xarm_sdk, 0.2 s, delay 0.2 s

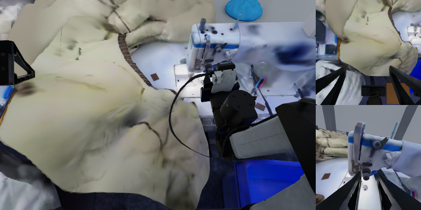R 414 -188 142, 100 1 0, 1 -98 19, 36. L 272 278 311, 48 1 -88, 2 -100 0, 98. Camera 62 -7 546, 50 -1 -87, -2 -100 0
right.set_servo_cartesian([413.7, -188.0, 141.9, 90.1, -79.0, 90.5])
right.set_gripper_position(314)
left.set_servo_cartesian([271.8, 277.5, 311.3, -179.8, -28.6, 1.3])
left.set_gripper_position(850)

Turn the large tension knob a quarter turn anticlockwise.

right.set_servo_cartesian([417.7, -186.8, 118.1, 117.0, -85.0, 63.4])
right.set_gripper_position(325)
left.set_servo_cartesian([271.9, 277.5, 311.3, -179.8, -28.7, 1.3])
